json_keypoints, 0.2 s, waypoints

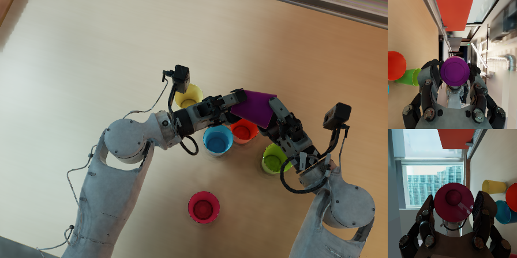R 520 -45 234, 65 76 0, 1 -1 -100, 81. L 514 19 236, 64 -77 -1, 0 -1 100, 58. Camera 222 25 939, 28 9 -96, 30 -95 0
{"right": {"points": [441.8, -136.1, 234.6, 519.3, -44.5, 285.1, 519.9, -45.1, 183.8]}, "left": {"points": [437.5, 110.8, 236.2, 514.5, 18.4, 274.6, 514.3, 18.9, 196.4]}}

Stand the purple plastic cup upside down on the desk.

{"right": {"points": [441.8, -136.1, 234.7, 519.4, -44.5, 267.8, 519.9, -45.0, 201.5]}, "left": {"points": [437.5, 110.8, 236.2, 514.5, 18.6, 254.2, 514.4, 18.8, 216.8]}}
